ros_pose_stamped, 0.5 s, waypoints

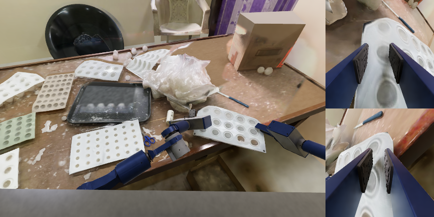R 524 -452 49, 77 27 -58, -23 -73 -65, 16. L 572 -184 47, 61 -55 -57, -25 -82 52, 31. Base. Camera 116 0 657, 65 1 -76, 1 -100 0
right_pose: {position: {x: 0.5238, y: -0.4518, z: 0.0491}, orientation: {x: -0.851, y: 0.253, z: -0.375, w: 0.268}}
right_gripper: {position: 0.0163}
left_pose: {position: {x: 0.5721, y: -0.1836, z: 0.0466}, orientation: {x: 0.887, y: -0.024, z: 0.350, w: 0.301}}
left_gripper: {position: 0.0309}
base: {forward: 0.0000, left: 0.0000, turn_left: 0.000}

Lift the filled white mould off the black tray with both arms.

right_pose: {position: {x: 0.5180, y: -0.4423, z: 0.0604}, orientation: {x: -0.849, y: 0.254, z: -0.368, w: 0.283}}
right_gripper: {position: 0.0376}
left_pose: {position: {x: 0.5659, y: -0.1837, z: 0.0604}, orientation: {x: 0.885, y: -0.026, z: 0.348, w: 0.308}}
left_gripper: {position: 0.0530}
base: {forward: 0.0000, left: 0.0000, turn_left: 0.001}
